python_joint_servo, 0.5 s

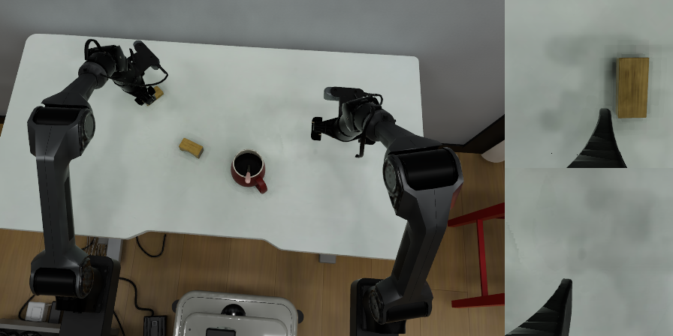R joints 10 123 -68 -9 31 19, 393 -231 128, 17 0 -99, -1 -100 0, 99. L joints 1 148 -107 -9 45 50, 510 282 63, 16 -17 -97, -69 -72 1, 60. Camera -26 -32 1151, 30 1 -95, 7 -100 1
right.servo_j([0.170, 2.147, -1.183, -0.148, 0.549, 0.327])
right.gripper.move(0.099)
left.servo_j([0.026, 2.589, -1.876, -0.159, 0.783, 0.877])
left.gripper.move(0.060)

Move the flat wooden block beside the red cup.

right.gripper.move(0.100)
left.servo_j([0.006, 2.726, -1.962, -0.151, 0.708, 0.856])
